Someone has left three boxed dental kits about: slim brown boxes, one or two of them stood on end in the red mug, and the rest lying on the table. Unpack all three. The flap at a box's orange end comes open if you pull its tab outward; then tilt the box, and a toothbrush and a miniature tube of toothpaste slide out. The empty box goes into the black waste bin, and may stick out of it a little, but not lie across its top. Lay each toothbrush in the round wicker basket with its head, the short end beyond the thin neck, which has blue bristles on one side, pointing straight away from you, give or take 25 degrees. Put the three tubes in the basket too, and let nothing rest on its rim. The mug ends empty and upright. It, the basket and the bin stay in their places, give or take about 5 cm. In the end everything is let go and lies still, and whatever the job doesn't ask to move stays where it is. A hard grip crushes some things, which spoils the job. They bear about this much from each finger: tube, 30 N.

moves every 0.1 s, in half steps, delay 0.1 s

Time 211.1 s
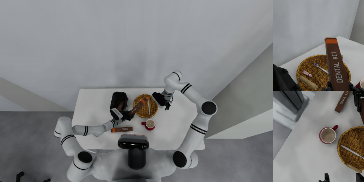C562 R539730342498600498446500584058e574648304 L483772345559557557571497430034e390695294

L534534497483470511490e577544534
L531540487479468510490
L529540486481470512490
L531536487483470511490e587550509
L531538483481470512490e586556497
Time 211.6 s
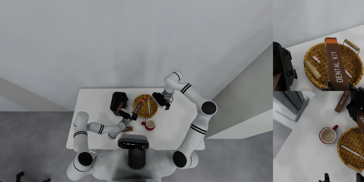C562 R539730342498600498446500584058e574648304 L488780346534571562588499453034e411702304

L537540481479470508490
L545538484479470508490
L555532489476472506490
L555530489476476504490
L537518491486486501490
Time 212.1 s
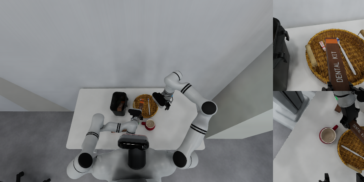C562 R539730342498600498446500584058e574648304 L496789345511584553598500480034e434709304

L530508497482490504490
L527502508474488504490e559458509
L523496508484490501490e543458510
L515484511482496502490
L508476521472500502490
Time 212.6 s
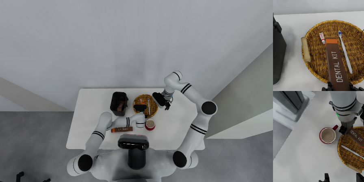C562 R539730342498600498446500584058e574648304 L502790346504592539599500489034e447703304

L506476526476496500490
L503484516484496499490
L506494501492500499490
L506498499
L504500498e504490502
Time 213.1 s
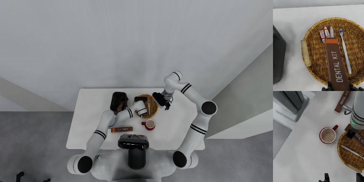C562 R539730342498600498446500584058e574648304 L503787350502597525600500490034e452697305

hold
hold
hold
hold
hold
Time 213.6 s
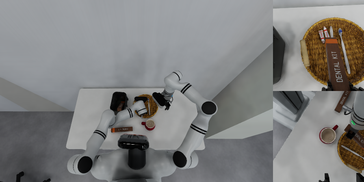C562 R539730342498600498446500584058e574648304 L503786350503597525600500490034e452696306

hold
hold
hold
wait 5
L500500496
L499500492
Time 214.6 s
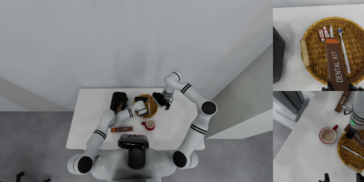C562 R539730342498600498446500584058e574648304 L503786350503597525600499490034e452696306

L497500490
L495500490
L495500490
L495500490
L495500492e499486506
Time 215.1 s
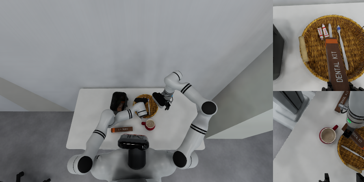C562 R539730342498600498446500584058e574648304 L504786347503597525599499490034e451696306

L496500496e500486504
L502496502
hold
hold
hold
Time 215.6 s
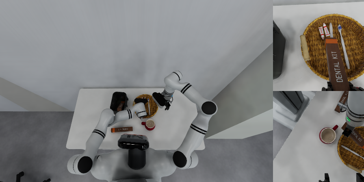C562 R539730342498600498446500584058e574648304 L503786346503597525600500490034e451695307

hold
L500504504506500499490
L501510508510500499490
L501524514520502498490
L504534522530502497490
L502530518534508497490
L497520516534512497490
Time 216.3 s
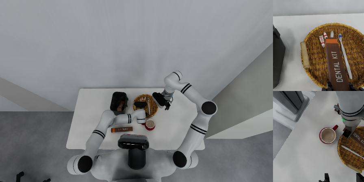C562 R539730342498600498446500584058e574648304 L503790351505591542600499490034e448698306

L485492509532518495490e459506510
L476470500532522495490e439500515
L460452499528526496490
L451448494522528494490
L445448491512530495490
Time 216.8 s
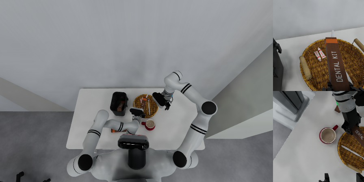C562 R539730342498600498446500584058e574648304 L499785350520576562596499471034e435699308

L441450487506532498490e365482495
L441452485504534498490e356480478
L436458481502532496490
L436460479504534498490
L438462481504536498490e383442448
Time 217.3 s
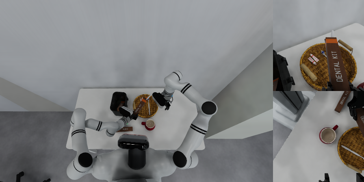C562 R539730342498600498446500584058e574648303 L487773344542572555581498442034e405691305

R492506495500504504492 L438468479502536498490e392444437
R481512490499508508492 L436470479502532498490
R462522479495516514488 L438476477502534498490
R447530472496524518492 L440480477502536498490
R466522481497514512495 L457492490502520500490
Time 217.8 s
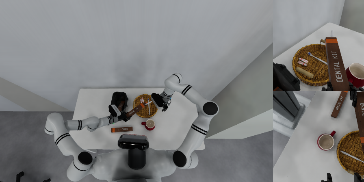C562 R533734339491600497454498589046e576648303 L475765337560569539556498417035e383677293

R466520481497514514500 L463494487502518500490
R452528476496522518500 L464492477500528498490
R460524477495518514500 L461496487500522500490
R460524479495518514500 L463496485502522500490
R450528474496524518500 L460498475502530498490
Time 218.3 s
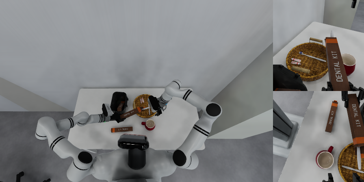C562 R523740333477597496469497595044e580651301 L466763334568568526538498407035e378672286

R462524475495518514500 L460502483500522500490
R462524479497518514500 L464502483500522500490
R454528478495522516500 L466502477500526498490
R462526477495518514500 L468504483500522498490e493530491
R471522484497514512500 L476504482500520498490e493532493
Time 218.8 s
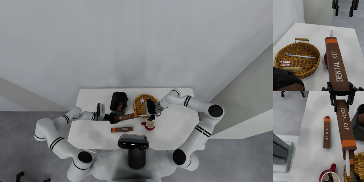C562 R511746327463593498488498599044e583653300 L456763329573567511516500401035e377673284

R473518484499512510500 L476510480500518500490
R477516486499512508500 L481508484498514500490
R481512490499508508500 L489502489500510498490
R486512495499506506500 L489502491500508498490
R490510495498506504500 L491502493500506500490
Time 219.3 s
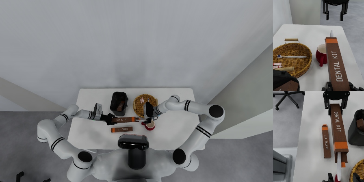C562 R505750324455589500498499600044e585654300 L452764326575567502502500400035e377678284

R489508493498504504500 L494504495500506500490
R491508493498504504500 L494504495500506500490e502516500
R492508495500506502500 L494502495500506500490
R489508493500504502500 L491504491498506498490
R490504497500502504500 L493504493
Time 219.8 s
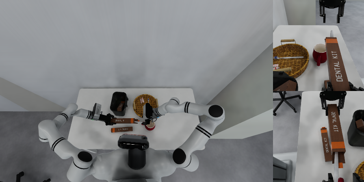C562 R502752322452588502503500600044e585655300 L450764325575566498497500400035e377680285

R496504498 L498504496
hold
hold
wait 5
R496508496500502498500
R491514493500506496500
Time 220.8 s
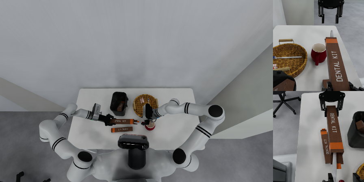C562 R502753322452587502505500600044e585655300 L449764324575566497496500400035e377681285

R481522492502506498500
R477526494504506498500
R479522494
R480514498504500500500
R486516499
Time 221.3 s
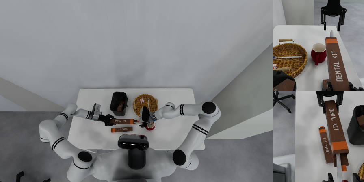C562 R499759320454589506512500599044e579654304 L449764324575566497496500400035e377681285

R488512497
R488510499
R490512499500502500500
R494506501
R492506501
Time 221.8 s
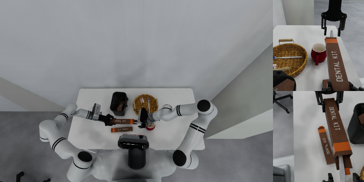C562 R496762319454589507514500599044e575654306 L449764324575566497496500400035e377681285

R492508503
R494506502
R496500502502498500492
R498500502502498500492
R498500502500500500484
